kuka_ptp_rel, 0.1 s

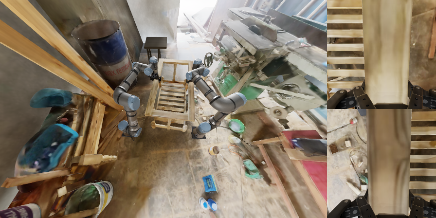R joints -61 -95 -83 -96 90 -146, 512 -333 520, -5 -2 -100, 11 99 -3, 70. L joints -110 -110 -66 -93 89 -194, 555 110 514, 1 -2 -100, 11 99 -2, 73. Camera -329 -19 1390, 49 2 -87, 3 -100 -1

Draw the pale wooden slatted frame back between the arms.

R: PTP_REL {A1 0.30, A2 0.43, A3 -0.38, A4 -0.04, A5 0.01, A6 0.28}
R: GRIP(53.6)
L: PTP_REL {A1 -0.08, A2 0.51, A3 -0.52, A4 -0.01, A5 0.00, A6 -0.21}
L: GRIP(56.9)
